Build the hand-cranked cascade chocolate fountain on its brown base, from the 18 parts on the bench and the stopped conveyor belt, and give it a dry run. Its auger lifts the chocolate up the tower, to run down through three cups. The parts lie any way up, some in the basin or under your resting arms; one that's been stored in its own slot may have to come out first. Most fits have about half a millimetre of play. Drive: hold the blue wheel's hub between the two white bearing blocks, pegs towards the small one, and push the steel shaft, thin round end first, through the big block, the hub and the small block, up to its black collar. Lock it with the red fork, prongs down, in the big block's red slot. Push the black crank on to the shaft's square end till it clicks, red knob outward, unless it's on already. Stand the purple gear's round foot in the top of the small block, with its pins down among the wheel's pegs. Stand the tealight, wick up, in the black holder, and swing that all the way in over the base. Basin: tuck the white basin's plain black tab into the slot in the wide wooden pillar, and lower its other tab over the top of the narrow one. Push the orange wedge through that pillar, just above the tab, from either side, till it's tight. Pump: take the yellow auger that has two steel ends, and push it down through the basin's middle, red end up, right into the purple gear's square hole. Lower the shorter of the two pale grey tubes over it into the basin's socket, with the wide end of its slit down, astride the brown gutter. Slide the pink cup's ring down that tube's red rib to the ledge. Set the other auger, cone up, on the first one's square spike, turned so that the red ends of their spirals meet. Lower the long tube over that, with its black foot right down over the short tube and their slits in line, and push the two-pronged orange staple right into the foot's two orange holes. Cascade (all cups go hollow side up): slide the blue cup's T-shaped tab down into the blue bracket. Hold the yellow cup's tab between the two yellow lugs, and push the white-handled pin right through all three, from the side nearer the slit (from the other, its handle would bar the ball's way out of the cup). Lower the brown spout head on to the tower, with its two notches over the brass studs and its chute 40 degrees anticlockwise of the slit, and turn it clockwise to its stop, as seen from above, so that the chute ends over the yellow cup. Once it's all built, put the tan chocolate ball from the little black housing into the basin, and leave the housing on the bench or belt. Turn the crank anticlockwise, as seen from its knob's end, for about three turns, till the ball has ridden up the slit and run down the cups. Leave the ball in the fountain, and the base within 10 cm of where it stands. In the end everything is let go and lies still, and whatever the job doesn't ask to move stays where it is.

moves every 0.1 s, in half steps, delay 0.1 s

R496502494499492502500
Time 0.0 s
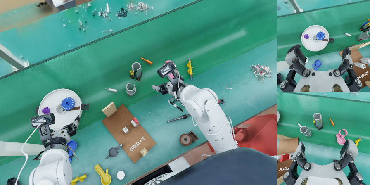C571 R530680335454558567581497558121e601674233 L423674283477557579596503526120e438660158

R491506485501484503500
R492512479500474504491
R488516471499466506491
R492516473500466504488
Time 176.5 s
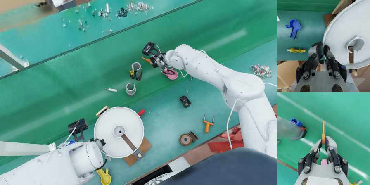C571 R522716376447578534552498585009e594629297 L458689259492597525589496545003e426563218

R531456443492478503491
R528470438492476503491
R521480466495486502491
R519478467496486500491
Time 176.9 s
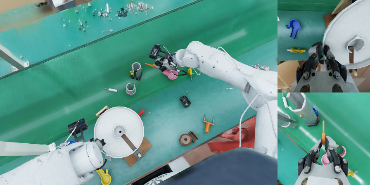C571 R528708364441578520538505592009e608623295 L458689259492597525589496545003e426563218

R516472446496480500491e542494483
R523466440497476501491e551492478
R514478462497486503491
R510478461499486502492
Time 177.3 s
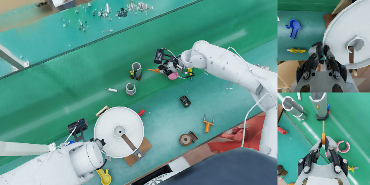C571 R532703354439579509525508597009e615621292 L458689259492597525589496545003e426563218

R510470446499480502491
R514464436499476502492
R508476460500484500491
R506478459503484499491
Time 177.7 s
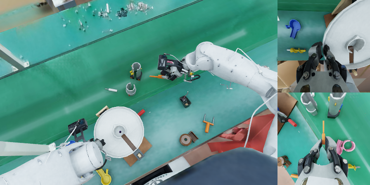C571 R534698344438578500512509599009e622618289 L458689259492597525589496545003e426563218

R507474442503478499491
R509470432502476501491
R506480459500484500492
R505482457500484500492
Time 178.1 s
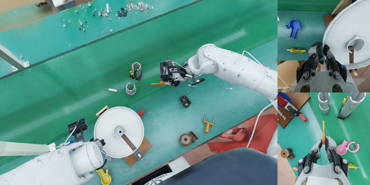C571 R535694333439579492497508600009e626616286 L458689259492597525589496545003e426563218

R505478441503480499491
R506476431504476500491
R502482455502484501492
R499486456502486501491
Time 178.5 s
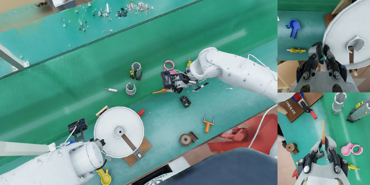C571 R536690321441579484484507598009e630614283 L458689259492597525589496545003e426563218

R499484441503480499491
R499482426503476499491
R500486454502486501491
R498490454502486501492
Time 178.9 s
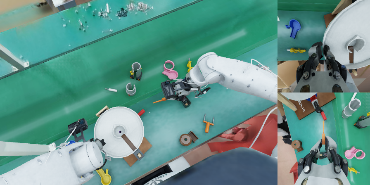C571 R536688310443579478471506596009e633613281 L458689259492597525589496545003e426563218

R495490441504480500492
R491488424504476502491
R494492452502486501491
R490492452500488500491
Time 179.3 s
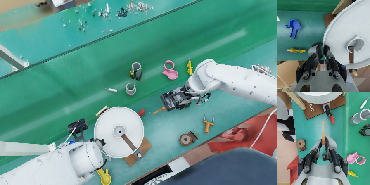C571 R535686298446580473459504591009e634613279 L458689259492597525589496545003e426563218

R484492441501484503492
R478488428500480504492
R487494453501488503492
R483494454501488503491
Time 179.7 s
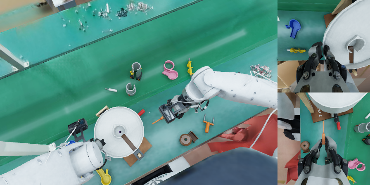C571 R531684286448579467449502586009e634613279 L458689259492597525589496545003e426563218

R475492442500486504492
R470490427499482506491
R482496451498488504492
R481496457498490504492
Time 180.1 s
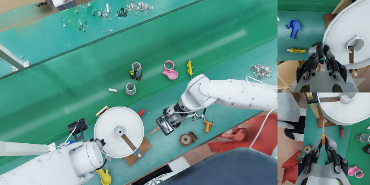C571 R527683275449578462441501581009e633614281 L458689259492597525589496545003e426563218

R478498456500490504491
R478496449500488504491
R483498458498490504492
R487498469498492504492
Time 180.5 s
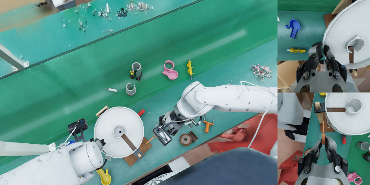C571 R523682268450576460437499577009e631615283 L458689259492597525589496545003e426563218

R493498482
R493504486
R493510486500498500491
R495512485
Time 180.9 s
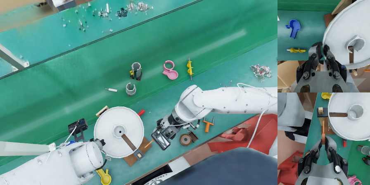C571 R521683265450576458435499576009e629616284 L458689259492597525589496545003e426563218

R495510487499496502492
R494508489
R494508489
R495508491
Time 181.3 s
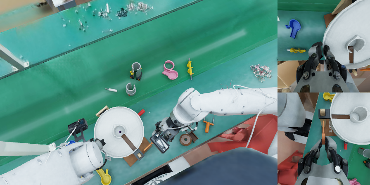C571 R520685262450575457434498575009e628617285 L458689259492597525589496545003e426563218

R498504495
hold
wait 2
R497496497502498501508
R494492493
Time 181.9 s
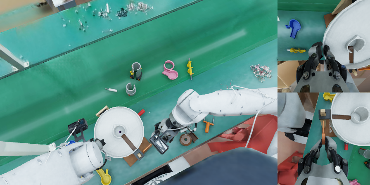C571 R519685261450575457433498574009e627618285 L458689259492597525589496545003e426563218

R494492493
R493494495
R491498496
R490498493
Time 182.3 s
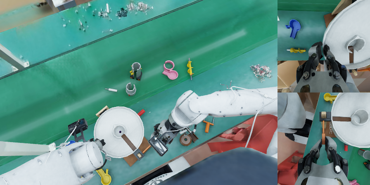C571 R518685260450575457433498574010e626618286 L458689259492597525589496545003e426563218

R492498492
R491498492
R489498491
R489500489
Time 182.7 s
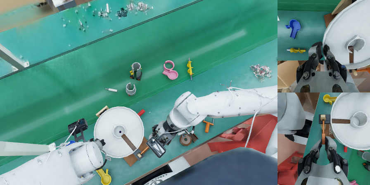C571 R516685259450575457433497574010e625618287 L458689259492597525589496545003e426563218

R489500489
R492500488
R492500488
R492500488
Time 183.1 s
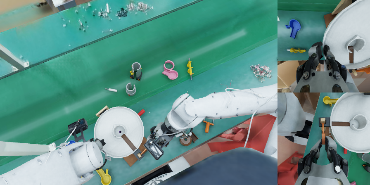C571 R514685257450575458433497574010e623619288 L458689259492597525589496545003e426563218

R493500491
R493500491
R491500490
R493500491
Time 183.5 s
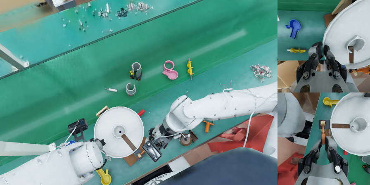C571 R513685256450576458433497574010e621620289 L458689259491597524589497545003e426563218

R500500500
R500500500
hold
hold
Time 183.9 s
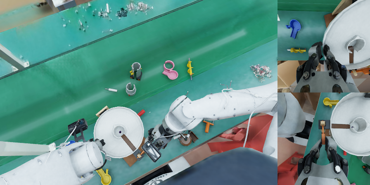C571 R512685256450575457433497574010e621620289 L457689259491597524589497545004e426563218

hold
R500500500501500498508
hold
hold
hold
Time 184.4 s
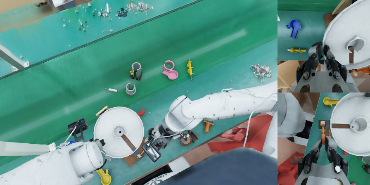C571 R513685256451576457433498574010e620620289 L457689259491597524589497545004e426563218

hold
R495500496
R491500492
R500500500
R500500500
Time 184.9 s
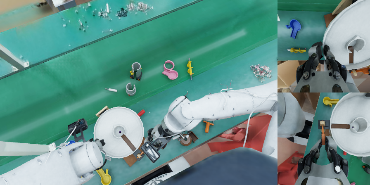C571 R512685256451576458433498574011e620620290 L457689259491597524589497545004e426563218

hold
hold
hold
L500500500502500501516
L500500500502500501516
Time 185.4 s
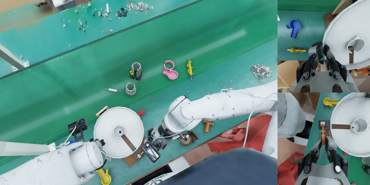C571 R512685255451576457433498574010e620620290 L457689259491597525589497545004e426563218

L501500498500500500513
hold
hold
hold
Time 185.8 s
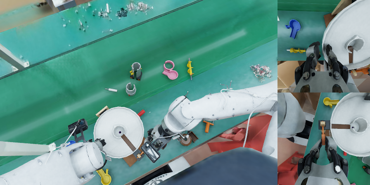C571 R512685255451576457433498574010e620620290 L458689259491596525589496545018e426563218

hold
R500500500504502502500
R501500498507504505500
R502498496506504507500
R502498494504504506500
R499498493
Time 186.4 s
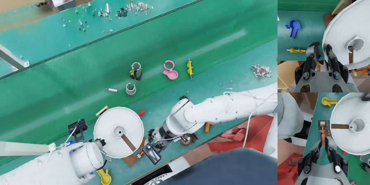C571 R512685255447576462434493575010e621620289 L458689259491596525589496545018e426563218

R495498491
R493498491
R493498491
R493498491
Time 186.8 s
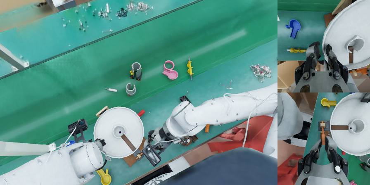C571 R511685254446576463435491576010e621621288 L458689259491596525589497545018e426563218

R491498490
R494498493
R498498495
R500500496
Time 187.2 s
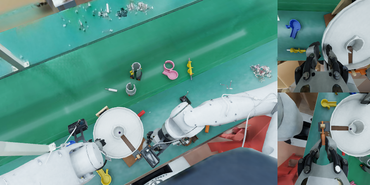C571 R510685253446576463435491576010e620621289 L458689259491596525589497545018e426563218

R500500496
R499498497
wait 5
L498500499500500500490
L496500498500500500490
L496500498500500500485
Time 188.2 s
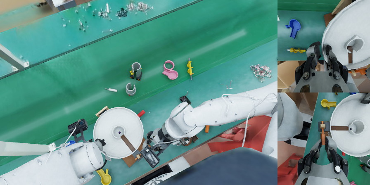C571 R510685253446576463435492576010e620621289 L458689259491596525589496545012e426563218

L496500500500500500491
hold
hold
hold
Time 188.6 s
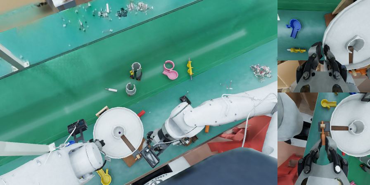C571 R510685253446576462435492576010e620621289 L457690258492597524589497545004e425563217

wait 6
R499500497502502501505
R497500497
hold
R496500498502502501500
R496500498
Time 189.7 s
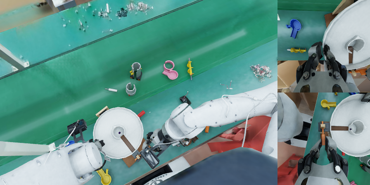C571 R510685253446576463436491576010e620621289 L457690258491597524589497545004e425563217

R496500498
R496500498502502501500
R496500498
hold
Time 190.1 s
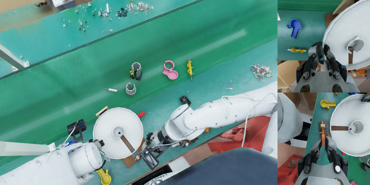C571 R509685252445576464437491577010e620621289 L457690258491597524589497545004e425563217

L504500502
R500500500 L504500502
L504500502
L504500502
L504500502
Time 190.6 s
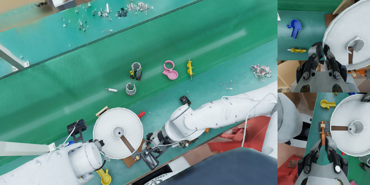C571 R509685252445576465437490577010e620622289 L457690258491597524589497545004e425563217

R500500500500500500516
R500500500500500500516
R502502501500500500511
R501502503
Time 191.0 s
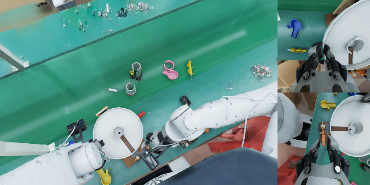C571 R509685252445575464437490577025e620621289 L457690258491597524589497545004e425563217

R501502503
R503502503
R503502503
R513484514
R524466525
R532468548505498498500
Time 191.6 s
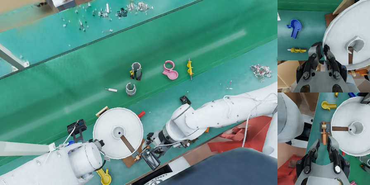C571 R511681253445575463436491576025e622620288 L457690258491597524589497545004e425563217

R536476563507494499500
R524488556507498499500
R519504558510496498514
R524518562510488498515
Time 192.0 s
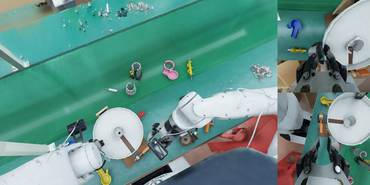C571 R517678261448577463432489573027e627616285 L457690258491597524589497545004e425563217

R525524578512490498509
R517516553508496497500
R518518551508494497510
R523522560510486498510
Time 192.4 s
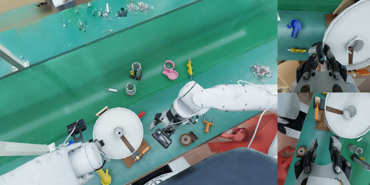C571 R521682272452580463425486565042e628615285 L457690258491597524589497545004e425563217

R526526576512488497507
R516518548508494497500
R519516547507494494510
R529520556509488493509
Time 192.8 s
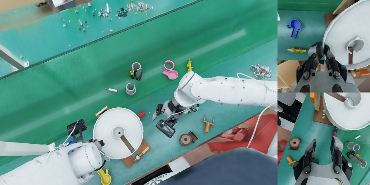C571 R524685282456582464421484559050e627614286 L457690258491597524589497545004e425563217

R537522577514486493506
R525514554509492493500
R527512553509494493500
R534516558510488491500
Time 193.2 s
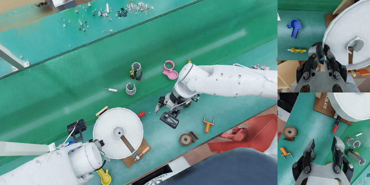C571 R530689292462586464415483550058e622604290 L457690258491597524589497545004e425563217

R543520573514486488500
R527512548509492493500
R528510547508492492500
R537514557508488491500e473468512
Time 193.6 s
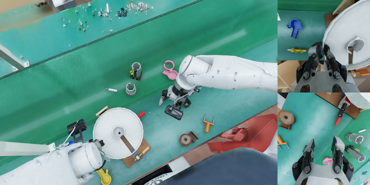C571 R536691302470589467410485541058e618598292 L457690258491597524589497545004e425563217

R544516571514486488500e466462514
R532510548510492491500
R531508546508492491500
R539512556509488489500
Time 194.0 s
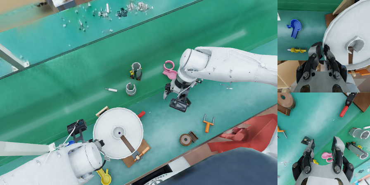C571 R542693311477593470406488533058e614594294 L457690258491597524589497545004e425563217

R545516569512488488500e458464512
R529510545509492493500e464464509
R534508547510492491500
R541512557511490489500
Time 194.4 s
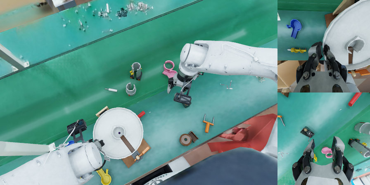C571 R548696322486595474403492524058e606589296 L457690258491597524589497545004e425563217

R547516568513488486500
R530512541508492492500e471488507
R532514542508494492500e472492505
R543516557511492489500
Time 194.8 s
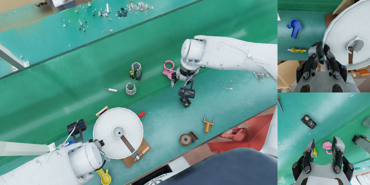C571 R555698331493597479401497516058e601588298 L457690258491597524589497545004e425563217

R547518568514490488500
R533514540508494491500
R533514540508494491500
R538518553510492491500
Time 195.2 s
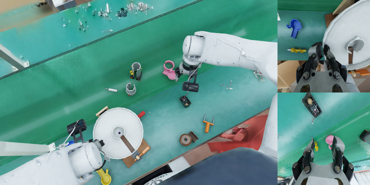C571 R561700341500599485401501511058e597588299 L457690258491597524589497545004e425563217

R547522563513492490500
R533514540509494493500
R532516537509496493500
R538520553512494492500
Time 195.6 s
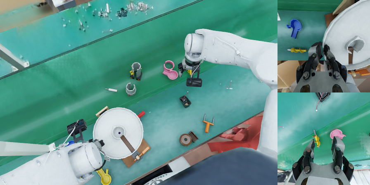C571 R567704351505600493400505506058e594592300 L457690258491597524589497545004e425563217

R547524563514494488500
R533516540508496491500
R529518534508496492500
R532522542509494493500
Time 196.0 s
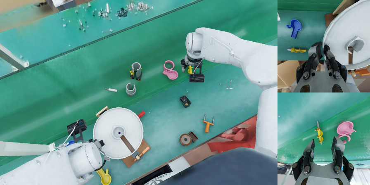C571 R573707359510599499401510503058e592595301 L457690258491597524589497545004e425563217

R537522542509496493500
R529518534509496495500
R523514527506496496500
R517518516
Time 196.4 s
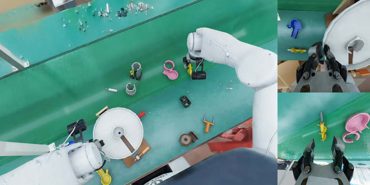C571 R578710366513599505401513500058e590600302 L457690258491597524589497545004e425563217

R513520510
R510518507503500497500
R508514506
R507514505
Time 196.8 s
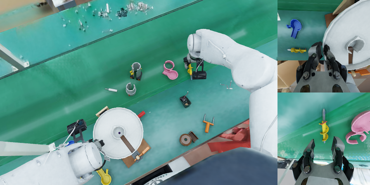C571 R580714368515599506401515500058e588604302 L457690258491597524589497545004e425563217

R506514507
R506514507
R505508504
R506504502
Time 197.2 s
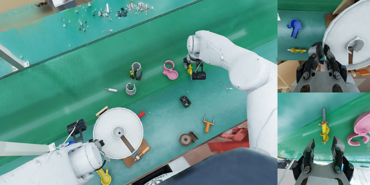C571 R580716369515599507401515500058e588606302 L457690258491597524589497545004e425563217

R503500503
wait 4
R503516499
R501526498499500497500
R501530494
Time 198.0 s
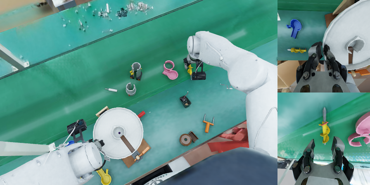C571 R581718369515599507401515500058e587608302 L457690258491597524589497545004e425563217

R497518497
R501514498
R501512503
R501516503
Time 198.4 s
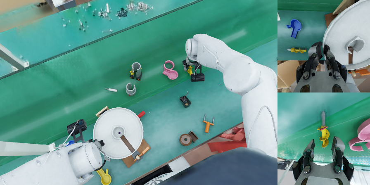C571 R581722369516599506401516500058e586612302 L457690258491597524589497545004e425563217

R502516501
R503516499
R503514499
R500510500
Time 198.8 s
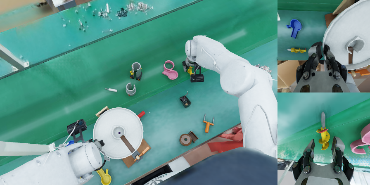C571 R581725369516599507401516500058e585615301 L457690258491597524589497545004e425563217

R498504499500500500460
R500500500500500500460
R500500500500500500460
R500500500500500500465
